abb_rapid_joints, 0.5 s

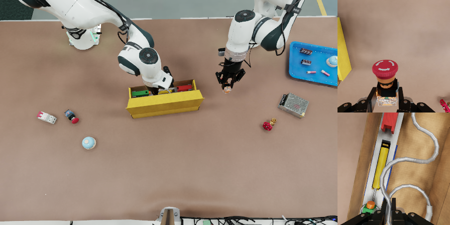R joints 17 32 33 -109 -23 133 -50, 413 -61 79, -3 1 -100, 92 38 -2, 9. L joints -41 -10 9 -154 32 156 113, 407 302 159, 30 4 -95, -14 99 0, 38. Camera 875 20 1044, -35 -1 -94, 0 100 -1
T_ROB_R: MoveAbsJ [16.5,32.1,33.1,-108.9,-22.6,133.4,-50.1], vmax, fine, tool0;
T_ROB_R: g_MoveTo 9.0;
T_ROB_L: MoveAbsJ [-40.9,-10.4,9.4,-153.9,32.3,155.7,113.2], vmax, fine, tool0;
T_ROB_L: g_MoveTo 38.2;

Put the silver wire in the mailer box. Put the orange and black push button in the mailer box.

T_ROB_R: MoveAbsJ [17.9,35.8,31.6,-107.3,-24.9,135.0,-50.1], vmax, fine, tool0;
T_ROB_R: g_MoveTo 0.0;
T_ROB_L: g_MoveTo 0.0;
